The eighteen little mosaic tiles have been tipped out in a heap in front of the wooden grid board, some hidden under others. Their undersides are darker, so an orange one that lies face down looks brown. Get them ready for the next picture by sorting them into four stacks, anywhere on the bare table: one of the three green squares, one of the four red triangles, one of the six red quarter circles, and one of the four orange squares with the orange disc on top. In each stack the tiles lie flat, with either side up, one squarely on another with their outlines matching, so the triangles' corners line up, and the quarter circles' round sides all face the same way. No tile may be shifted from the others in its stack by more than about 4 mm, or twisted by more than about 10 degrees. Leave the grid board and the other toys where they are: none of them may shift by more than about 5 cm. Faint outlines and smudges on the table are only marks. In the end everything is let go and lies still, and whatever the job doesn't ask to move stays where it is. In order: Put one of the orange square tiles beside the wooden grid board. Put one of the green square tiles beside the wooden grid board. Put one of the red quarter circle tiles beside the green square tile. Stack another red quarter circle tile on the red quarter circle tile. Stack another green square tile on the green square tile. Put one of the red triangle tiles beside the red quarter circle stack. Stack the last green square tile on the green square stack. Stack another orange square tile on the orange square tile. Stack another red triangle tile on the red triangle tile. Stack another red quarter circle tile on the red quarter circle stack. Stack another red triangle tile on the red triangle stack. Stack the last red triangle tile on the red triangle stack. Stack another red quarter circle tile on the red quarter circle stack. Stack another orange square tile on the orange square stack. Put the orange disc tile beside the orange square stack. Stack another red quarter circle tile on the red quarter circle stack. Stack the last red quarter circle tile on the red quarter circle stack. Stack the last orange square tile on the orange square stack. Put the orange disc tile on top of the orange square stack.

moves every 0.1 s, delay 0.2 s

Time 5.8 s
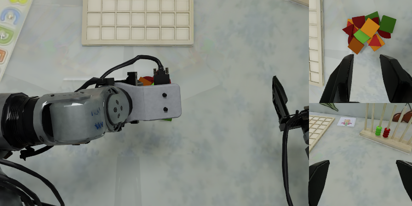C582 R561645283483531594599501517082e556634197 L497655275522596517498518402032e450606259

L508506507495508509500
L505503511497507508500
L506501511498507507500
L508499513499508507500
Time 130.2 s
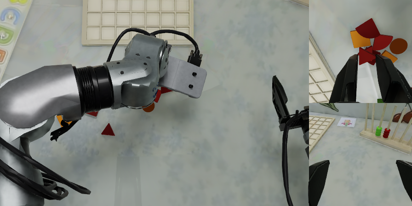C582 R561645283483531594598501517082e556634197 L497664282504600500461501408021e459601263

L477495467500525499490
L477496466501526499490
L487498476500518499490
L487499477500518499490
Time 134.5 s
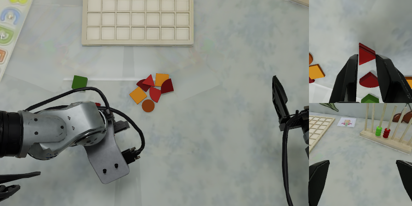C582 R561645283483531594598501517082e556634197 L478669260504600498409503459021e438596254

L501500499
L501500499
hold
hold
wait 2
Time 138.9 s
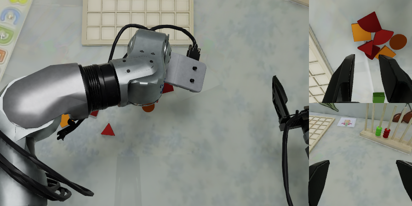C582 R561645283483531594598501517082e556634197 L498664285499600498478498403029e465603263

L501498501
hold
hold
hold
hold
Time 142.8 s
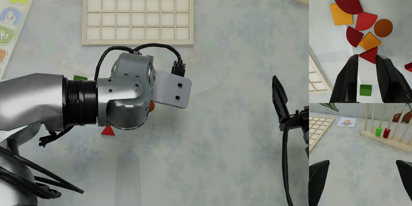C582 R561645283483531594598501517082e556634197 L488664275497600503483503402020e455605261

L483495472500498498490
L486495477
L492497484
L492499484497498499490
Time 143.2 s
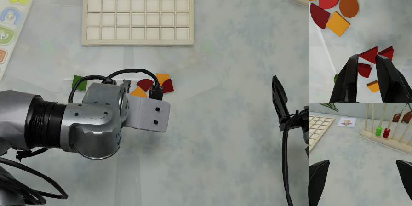C582 R561645283483531594598501517082e556634197 L482663267498600504486503401020e448607258

L493499487499498498490
L492499486498497498490
L494499486498499499490
L495500488498499499490
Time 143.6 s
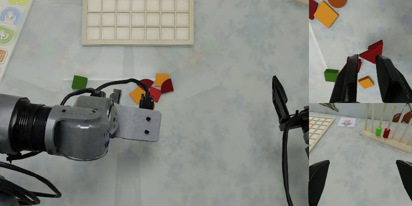C582 R561645283483531594598501517082e556634197 L479662264500600504488504401020e445606257

L497503491
L498506495
L500508498e500493501
L499507498e500490502
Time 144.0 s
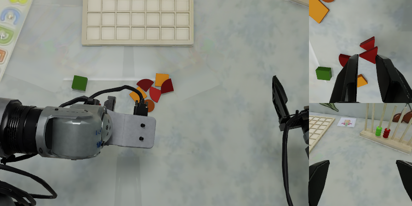C582 R561645283483531594598501517082e556634197 L479663262501600503489503401020e444605257

L498504498
L498503494497499500490
L498501497
L499500498
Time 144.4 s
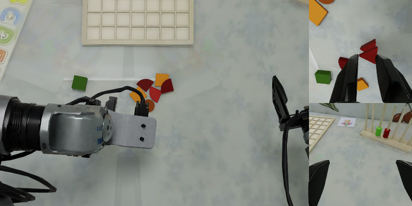C582 R561645283483531594598501517082e556634197 L479664262501600503488503401020e444603257

L499500498
hold
hold
hold
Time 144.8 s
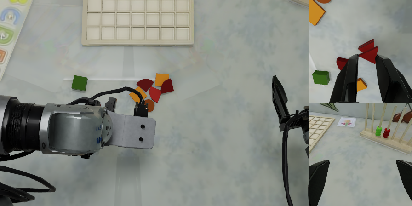C582 R561645283483531594598501517082e556634197 L478665261501600502489502401020e443603257

hold
L500502501
L500505502500500501490
L500508502500500502490
L500508502
L500508501e505494504
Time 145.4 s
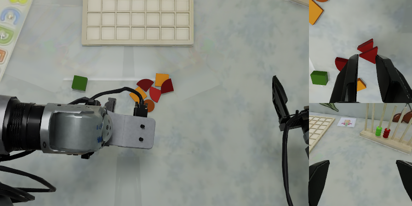C582 R561645283483531594598501517082e556634197 L478666262499600502489502401020e444603257

L500508501e504492503
L500506499
L500505497
L501501499
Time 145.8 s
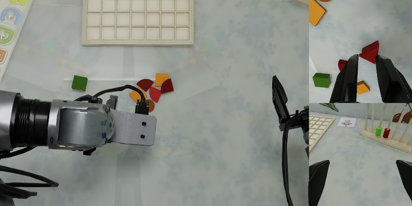C582 R561645283483531594598501517082e556634197 L478668262499600502489502401020e445602258

hold
hold
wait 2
L500501499500501500514
L500500499501501500511
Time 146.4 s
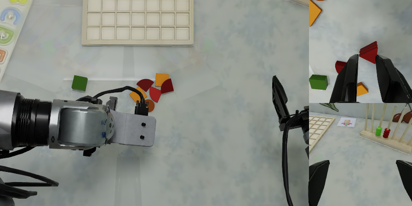C582 R561645283483531594598501517082e556634197 L478668262499600502489502401020e445602258

L500500500501500500507
hold
hold
hold
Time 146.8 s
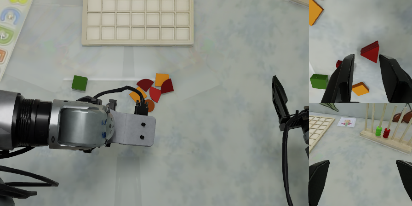C582 R561645283483531594598501517082e556634197 L478668263499600503489503401030e445602258

L500494499
L501486499
L506484504501496500500
L511487509502492500500
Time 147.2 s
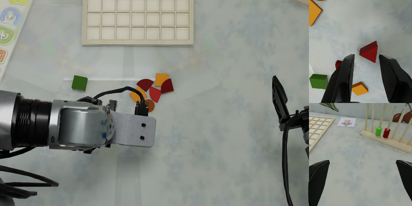C582 R561645283483531594598501517082e556634197 L478666262499600502489502401030e446601259

L521491516502489501500e524491512
L528493522502488501500e532488513
L523496519501490501500
L522499518501490500500
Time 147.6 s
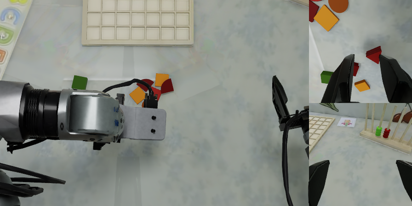C582 R561645283483531594598501517082e556634197 L486662266499600505496505400030e451600261

L526498522502490500500
L530497525503491500500e534489505
L527496525503490500500e532488503
L522498522502490500500
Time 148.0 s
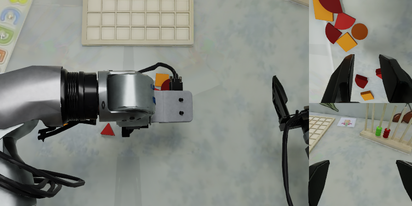C582 R561645283483531594598501517082e556634197 L497662273498600507506507400030e464597264

L519500518501491500500
L516498518502492500500
L508497515503495500500
L506497513503494500500
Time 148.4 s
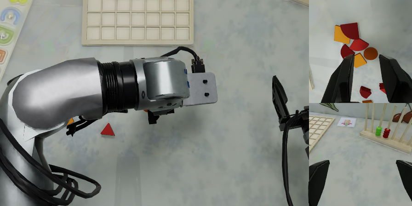C582 R561645283483531594598501517082e556634197 L503662277497600506514507401030e472596264

L506497512504494500500
L507497513504493500500
L507496511503493499500
L504499509502495499500
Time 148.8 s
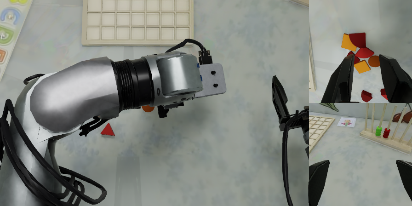C582 R561645283483531594598501517082e556634197 L506662279497600508519509402030e476596263

L502502508502497499500
L501505508
L499505507e504497499
L498502506e503496499
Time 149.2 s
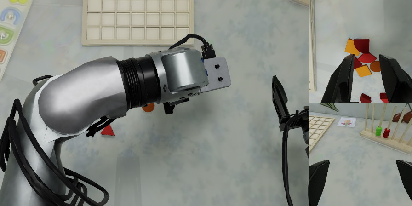C582 R561645283483531594598501517082e556634197 L507663281498600509523509403030e477597263

L498500504
L499499503
L499498504
L499498504
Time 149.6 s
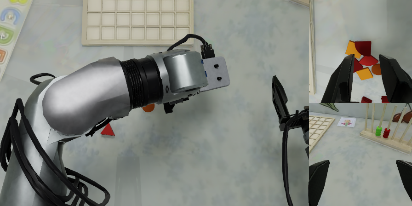C582 R561645283483531594598501517082e556634197 L507664281498600510523510403030e478596263

L499498504
L500498503
L500499502
hold
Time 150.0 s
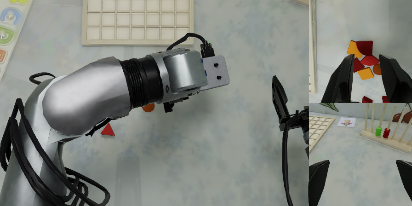C582 R561645283483531594598501517082e556634197 L507664282497599510523511403030e478596263

hold
hold
L500505501503500501500
L500509502505500502500
L500512501506500502500
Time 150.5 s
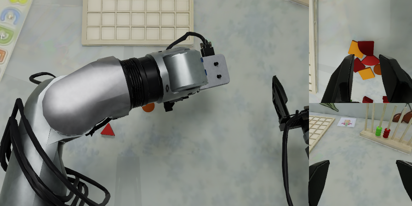C582 R561645283483531594598501517082e556634197 L507664282497599512523512403030e478597263

L501512499505500501500
L500511499503500500500
L502510498
L502508499
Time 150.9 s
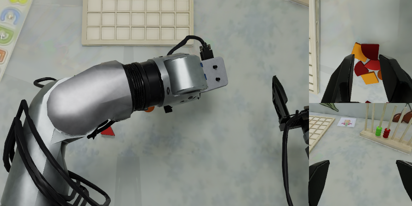C582 R561645283483531594598501517082e556634197 L506667283495598518524519405030e478599263

L500508499
L500507500
L500506499
L500504499
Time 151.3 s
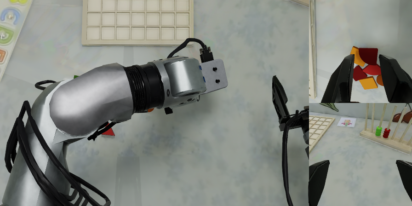C582 R561645283483531594598501517082e556634197 L507669283496598518524519405030e478600262

L500503499
L500503499
L500503498
L500502498
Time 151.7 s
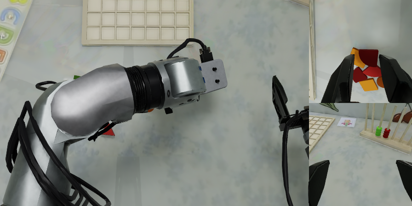C582 R561645283483531594598501517082e556634197 L507669283496598518524518405030e479601262

L500502499
hold
hold
hold
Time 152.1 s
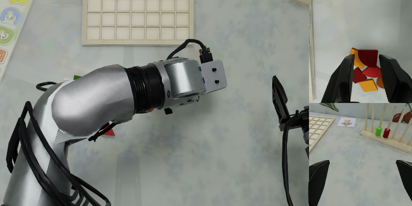C582 R561645283483531594598501517082e556634197 L507670283496598518523519405030e479601262

L500500499500500500484
L500501499500500500484
L500501500500500500491
L500500500500500500493
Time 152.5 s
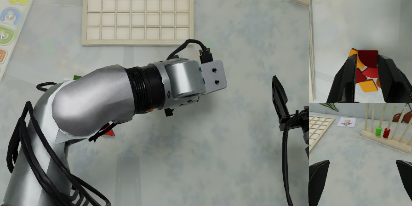C582 R561645283483531594598501517082e556634197 L507670283496598518523519405023e479601262

L500500499500500500493
L500500499500500500492
hold
hold
hold
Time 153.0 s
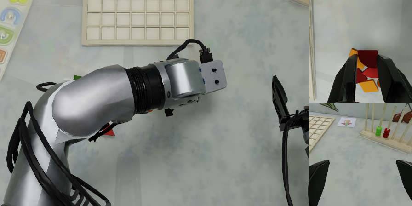C582 R561645283483531594598501517082e556634197 L507670283496598519523519405023e478601262

L500493499
L500485498
L493482496497507499490
L487482495495513498490
L475487492494517498490
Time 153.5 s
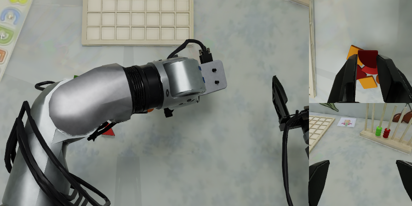C582 R561645283483531594598501517082e556634197 L506667282497598517523517404023e475599263

L468490489495518498490
L471494489496516499490
L472495487497515498490
L469496488497515498490
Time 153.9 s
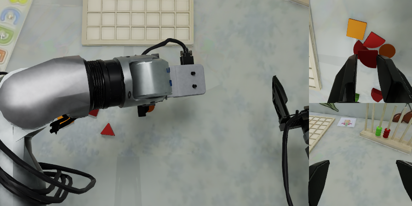C582 R561645283483531594598501517082e556634197 L494664279502600509505509400023e462593263

L463495488497514497490
L467497487497516497490
L471498488497515497490
L477499490498514498490
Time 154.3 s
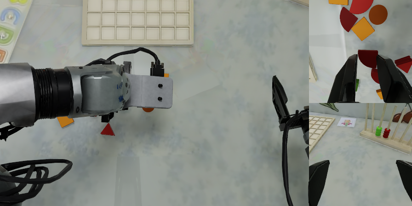C582 R561645283483531594598501517082e556634197 L483662275505600505493505400023e451589261

L481499492498512498490
L489499496499508499490e486500491
L491499497499509498490e487501491
L493499498499510497490
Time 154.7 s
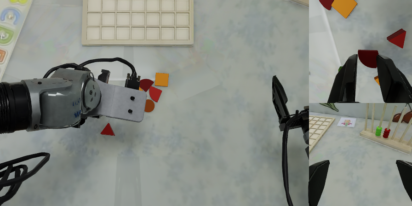C582 R561645283483531594598501517082e556634197 L475662272508600500480502402023e442587256

L491498498499511497490
L492499497498511498490
L495499498499508499490
L498502501500504500490
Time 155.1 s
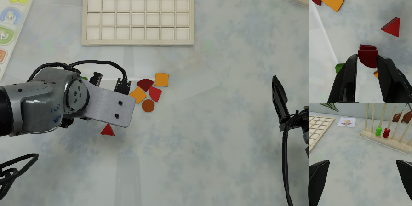C582 R561645283483531594598501517082e556634197 L472662271511599497471501404023e439587254

L499505503
L499507504
L499506503
L499503503
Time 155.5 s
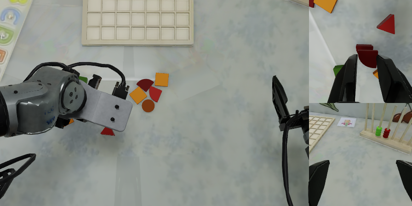C582 R561645283483531594598501517082e556634197 L472664271511599495468499405023e438587253

L499501502
hold
hold
L499503502
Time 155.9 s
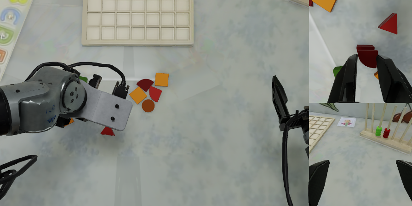C582 R561645283483531594598501517082e556634197 L472664271511599496468500405023e438588253

L499506502
L500508502501501500490
L500507501
L500506501
L500505501
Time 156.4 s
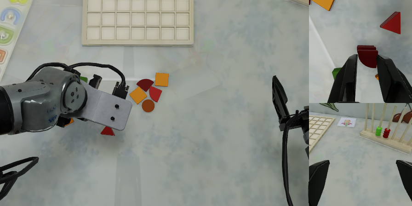C582 R561645283483531594598501517082e556634197 L472667271511599496467500406023e439589254

L500503502
L500502501
hold
hold
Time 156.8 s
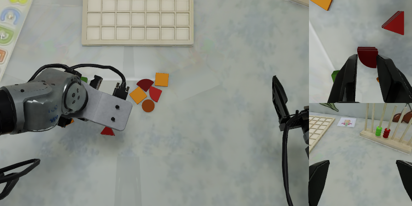C582 R561645283483531594598501517082e556634197 L472668272511599497467501406023e439590254

hold
hold
L500500500500501500514
L500500500500501500509
L500500500500500500505
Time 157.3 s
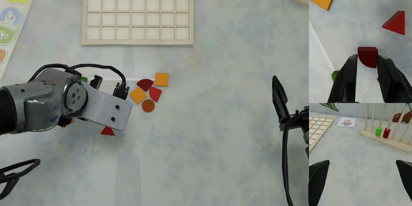C582 R561645283483531594598501517082e556634197 L472668272511599497466501406029e439590254

hold
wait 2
L500492500
L500486500
L507484503500498498500
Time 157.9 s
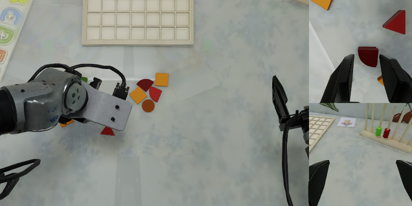C582 R561645283483531594598501517082e556634197 L471667272511599498467501406031e439590254

L514487504499495496500
L526490510499493494500
L535491515500493494500
L529493515500494495500
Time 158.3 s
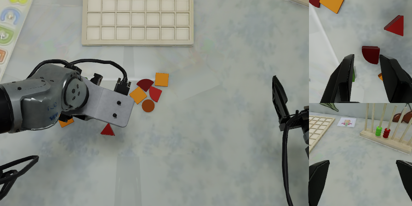C582 R561645283483531594598501517082e556634197 L477663274515599497471501404031e441589255

L529495515500494496500
L531496517500493495500
L533496516500494495500
L530496517500493495500
